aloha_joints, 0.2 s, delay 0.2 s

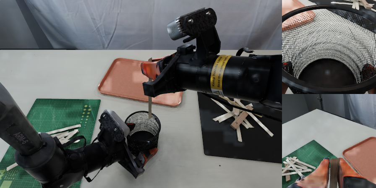R joints 36 73 -40 -62 -16 66, 281 -27 258, 60 72 -35, 72 -68 -15, 6. L joints -41 120 -25 5 -65 -3, 256 -7 36, 56 -72 -42, -79 -61 0, 86. Camera -12 -14 483, 70 1 -72, 0 -100 -1
[-0.708, 2.087, -0.435, 0.085, -1.129, -0.048, 0.86, 0.633, 1.269, -0.705, -1.075, -0.274, 1.160, 0.06]

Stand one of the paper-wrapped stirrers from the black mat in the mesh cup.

[-0.705, 2.085, -0.434, 0.092, -1.117, -0.044, 0.79, 0.640, 1.524, -0.659, -0.880, -0.444, 0.880, 0.00]
